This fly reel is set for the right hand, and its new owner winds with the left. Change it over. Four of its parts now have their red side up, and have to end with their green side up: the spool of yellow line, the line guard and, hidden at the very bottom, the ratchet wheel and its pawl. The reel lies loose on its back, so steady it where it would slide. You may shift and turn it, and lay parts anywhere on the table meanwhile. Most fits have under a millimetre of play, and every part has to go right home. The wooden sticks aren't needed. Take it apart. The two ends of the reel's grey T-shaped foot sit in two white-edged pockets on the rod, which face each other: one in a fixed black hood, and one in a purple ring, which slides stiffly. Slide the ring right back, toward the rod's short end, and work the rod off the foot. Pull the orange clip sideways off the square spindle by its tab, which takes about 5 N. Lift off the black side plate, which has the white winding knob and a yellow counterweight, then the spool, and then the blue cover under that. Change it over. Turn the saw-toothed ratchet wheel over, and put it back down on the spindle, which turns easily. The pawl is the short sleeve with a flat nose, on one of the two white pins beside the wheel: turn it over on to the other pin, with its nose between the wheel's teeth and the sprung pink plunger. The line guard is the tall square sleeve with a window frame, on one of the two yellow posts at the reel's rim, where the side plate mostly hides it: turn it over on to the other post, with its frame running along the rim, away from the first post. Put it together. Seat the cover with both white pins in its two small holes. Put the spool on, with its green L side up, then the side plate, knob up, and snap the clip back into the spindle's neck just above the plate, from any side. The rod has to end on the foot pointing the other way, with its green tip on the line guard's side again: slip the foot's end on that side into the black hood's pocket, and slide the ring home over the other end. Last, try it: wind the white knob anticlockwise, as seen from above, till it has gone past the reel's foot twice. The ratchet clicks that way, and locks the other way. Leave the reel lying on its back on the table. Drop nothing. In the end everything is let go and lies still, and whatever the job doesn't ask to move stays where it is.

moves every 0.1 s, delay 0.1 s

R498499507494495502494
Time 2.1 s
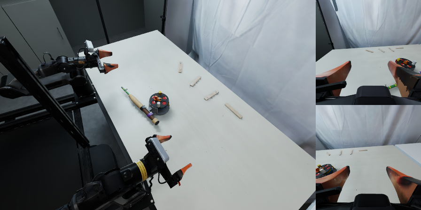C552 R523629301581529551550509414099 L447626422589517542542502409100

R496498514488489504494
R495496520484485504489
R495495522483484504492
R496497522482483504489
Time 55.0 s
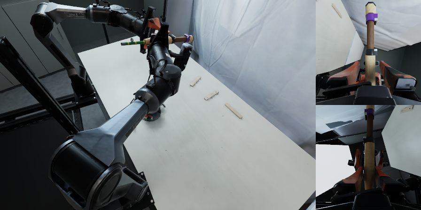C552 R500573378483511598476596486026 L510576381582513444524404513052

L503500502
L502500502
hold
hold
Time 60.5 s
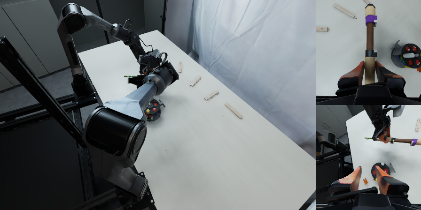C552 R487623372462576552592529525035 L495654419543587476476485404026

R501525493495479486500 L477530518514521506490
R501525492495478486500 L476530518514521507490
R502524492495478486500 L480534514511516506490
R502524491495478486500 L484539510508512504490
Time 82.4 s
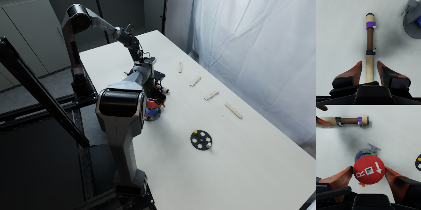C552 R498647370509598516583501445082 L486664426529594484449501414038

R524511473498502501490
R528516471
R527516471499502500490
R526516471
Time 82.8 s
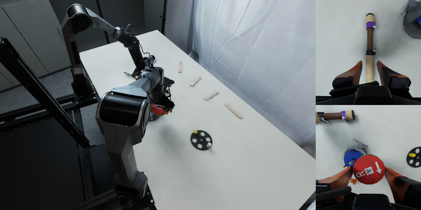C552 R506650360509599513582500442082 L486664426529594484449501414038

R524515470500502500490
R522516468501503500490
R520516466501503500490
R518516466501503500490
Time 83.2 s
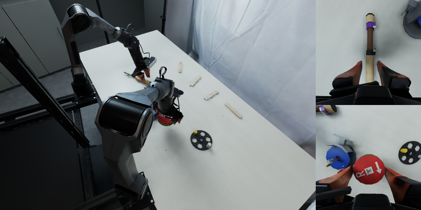C552 R515654350509599512580500439082 L486664426529594484449501414038

R516516464500503500490
R514516463500503500490
R512516463501503499490
R509516463501503499490
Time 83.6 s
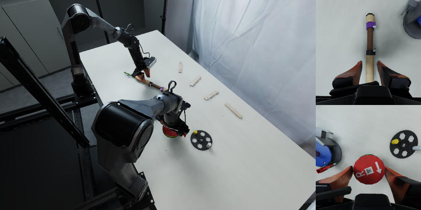C552 R520658337509599512577501436082 L486664426529594484449501414038

R506515466
R504513471500502499490
R503511476500502499490
R502509483
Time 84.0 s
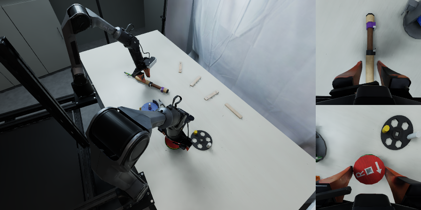C552 R523662326510599512575500433082 L486664426529594484449501414038

R501511489
R500513494
R499513496
R498514496
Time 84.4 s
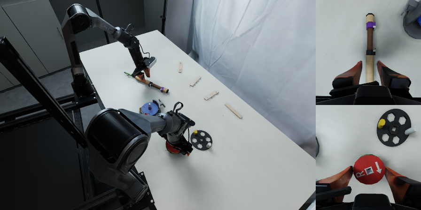C552 R523664322511599512574500433082 L486664426529594484449501414038

R498515495499501501490
R498515495
R498515495
R498513495
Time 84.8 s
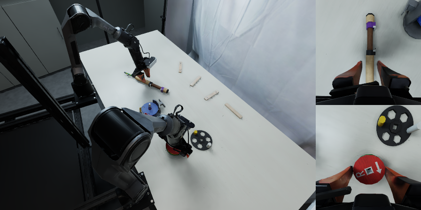C552 R524667322512598513574500432082 L486664426529594484449501414038

R497511496
R497509496
R497508497
R497507497
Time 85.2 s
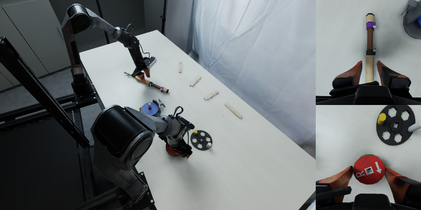C552 R524668321512598513573500432082 L486664426529594484449501414038

R497507497
R497507497
R498505497
R499503498
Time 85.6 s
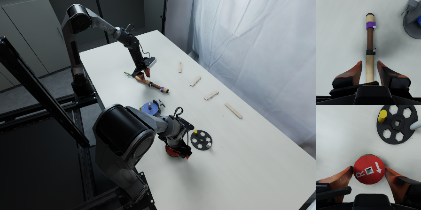C552 R523670321511599512573500432082 L486664426529594484449501414038

hold
hold
hold
hold
R500500500500500500514
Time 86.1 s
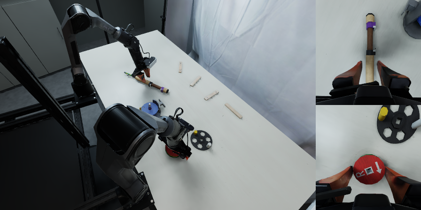C552 R523670321511599512573500432082 L486664426529594484449501414038

R500500500500500500514
R500500500500500500512
hold
hold
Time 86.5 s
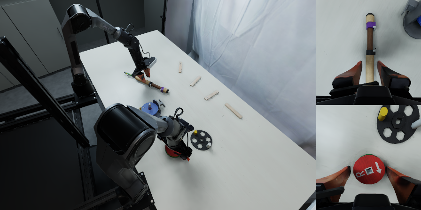C552 R523670321511599512573500432094 L486664426529594484449501414038

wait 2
R500486500
R500472500
R500453504
R499441508
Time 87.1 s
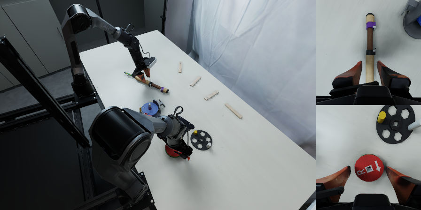C552 R523666321511599512573500432095 L486664426529594484449501414038

R497451520
R494466530499500501500
R494478535
R492486538
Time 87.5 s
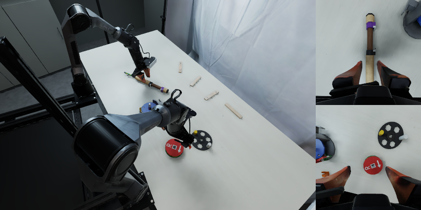C552 R522652328510599513573502432095 L486664426529594484449501414038

R489492539
R487494538
R484495538498500500500
R482496537
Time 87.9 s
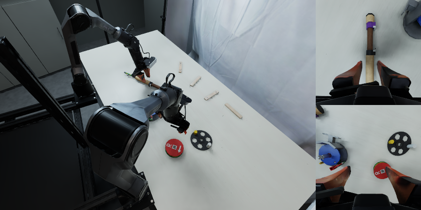C552 R518649342509599513573502432095 L486664426529594484449501414038

R481496536
R478497534499500500505
R476498534499500500505
R475499532
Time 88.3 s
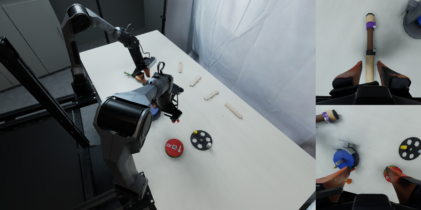C552 R511649354508599512574502432098 L486664426529594484449501414038

R473500531
R472501528
R474502524
R480501517
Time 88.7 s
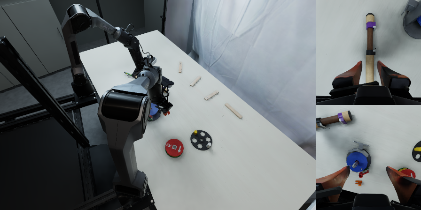C552 R502651365507599512574503433099 L486664426529594484449501414038

R486504512
R490507509
R492508508
R494507508
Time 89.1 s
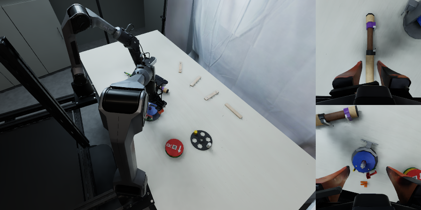C552 R496654368507599510573501432099 L486664426529594484449501414038

R496505509
R496503509
R496502509
R496502509
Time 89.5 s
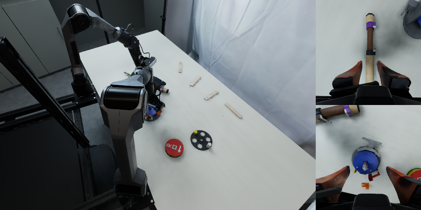C552 R495657369507599509573501432099 L486664426529594484449501414038

R496502509
R497500507
R499498506
R500497505
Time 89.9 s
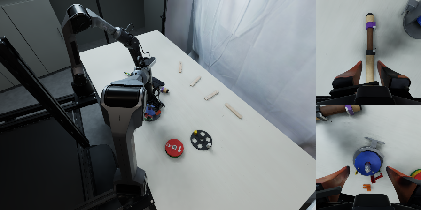C552 R494659370507599509573501432099 L486664426529594484449501414038

R500496505
R500496505
R500496504
R500497503
R500498502
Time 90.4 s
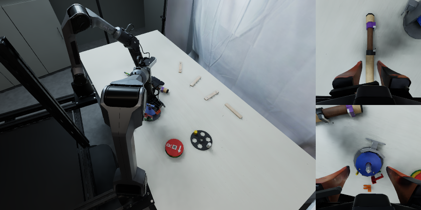C552 R494659371508599510574501432099 L486664426529594484449501414038

R500498501
hold
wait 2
R500506500499501499500
R500511499
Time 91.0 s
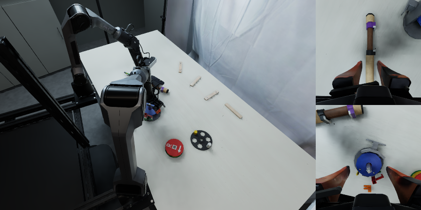C552 R494658371509599510574500432099 L486664426529594484449501414038

R500513499
R500514499
R500514498
R500514497
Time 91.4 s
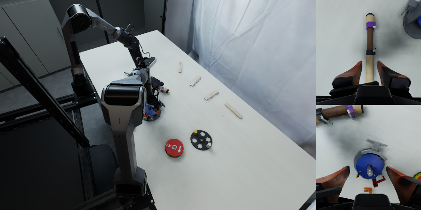C552 R494661372510599511573500432099 L486664426529594484449501414038

R500513497
R500513496
R499513496
R499510496
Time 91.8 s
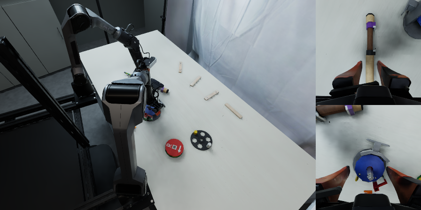C552 R494664372510599511573500432099 L486664426529594484449501414038

R500508496
R500505497
R500505496
R500505496
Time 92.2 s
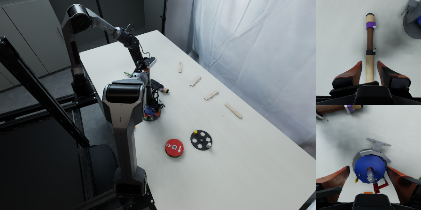C552 R493665372510599511573500432099 L486664426529594484449501414038

R500504496
R500504497
R500502498
hold
hold
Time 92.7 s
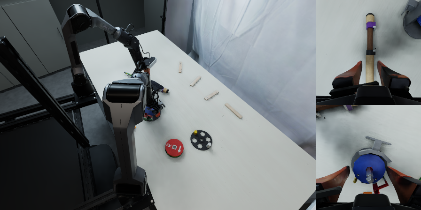C552 R493666371510599510573499432099 L486664426529594484449501414038

hold
R500500500500500499460
R500500500500500499460
R500500500500500500460
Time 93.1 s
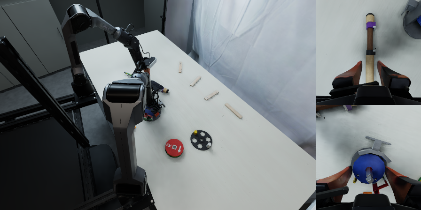C552 R494666371510599509573499432086 L486664426529594484449501414038

R500500500500500500460
R500500500500500500460
R500487501501500500490
R500475503
R500464501
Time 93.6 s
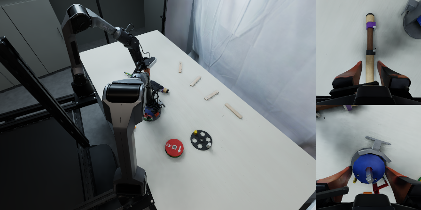C552 R494666371510599509573499432086 L486664426529594484449501414038

R500456500
R499466500
R499479500
R499489500
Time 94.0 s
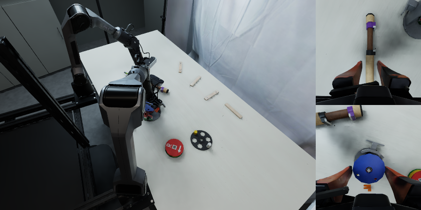C552 R494657371511599510573498432086 L486664426529594484449501414038

R499491501
R499491502
R499491502
R500493501
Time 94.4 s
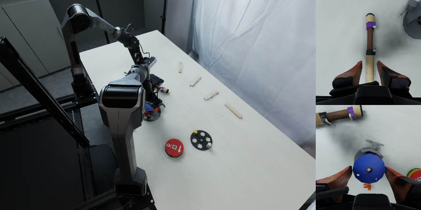C552 R494656371511599510573499432086 L486664426529594484449501414038

R500495501
R501498500
hold
hold
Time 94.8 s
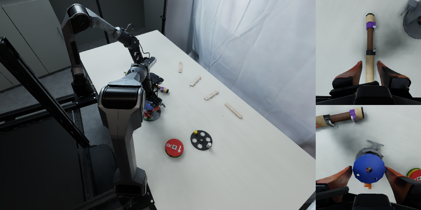C552 R493654372510599511573500432086 L486664426529594484449501414038

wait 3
R511498491499498500490 L500485499
R523496481499497500490 L500470499
R531496473498496500490 L499458499
R522499478498497500490 L498468500
R520500477498496501490 L500473491
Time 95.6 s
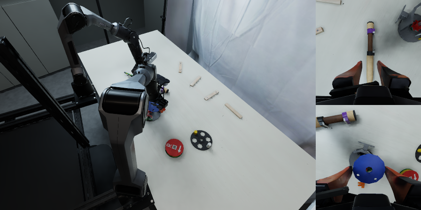C552 R501652366510599510575499434086 L487655426530594484449501414038

R521500473498495501490 L503475482500499503500
R526500467498495501490 L506471475501498503500
R518501477499496500490 L504478481
R516501476500496500490 L504488476501498502496
